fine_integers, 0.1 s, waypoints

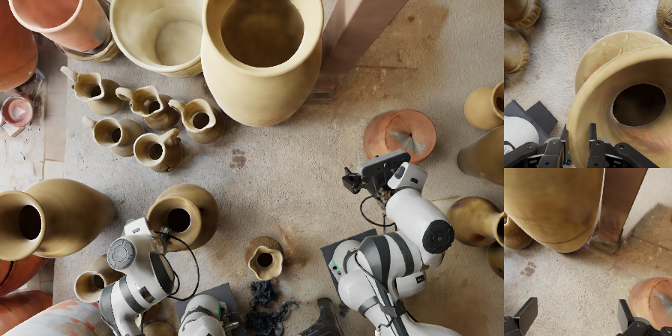R 352 -355 592, 49 0 -87, 0 -100 0, 89. L 311 285 435, -13 0 -99, 76 -65 -10, 24. Camera 410 -59 1612, 4 0 -100, -35 -94 -1
35213,-35510,59168,-30321,0,-8028,8893,31116,28466,43496,-27984,-12980,1883,2421

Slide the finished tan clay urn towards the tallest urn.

35212,-35512,59172,-30321,1,-8029,8890,35399,29240,43102,-29397,-10419,1267,4
